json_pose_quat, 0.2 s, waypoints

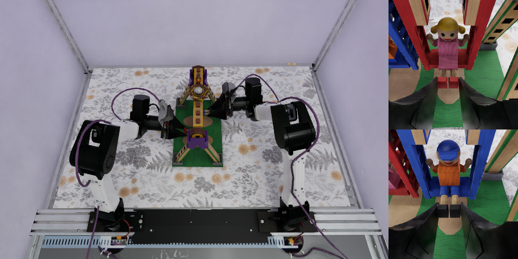R 428 -42 81, -3 100 -9, 100 3 0, 28. L 332 65 86, -2 -99 -16, -100 3 -1, 28. Camera -169 11 944, 51 1 -86, 1 -100 -1
{"right": {"position": [0.428, -0.042, 0.081], "rotation": [0.485, -0.515, -0.530, -0.468], "gripper": 0.028}, "left": {"position": [0.332, 0.065, 0.086], "rotation": [0.460, 0.530, -0.548, 0.455], "gripper": 0.028}}

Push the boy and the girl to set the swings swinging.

{"right": {"position": [0.430, -0.050, 0.085], "rotation": [0.471, -0.529, -0.531, -0.465], "gripper": 0.024}, "left": {"position": [0.332, 0.073, 0.088], "rotation": [0.453, 0.541, -0.550, 0.446], "gripper": 0.023}}
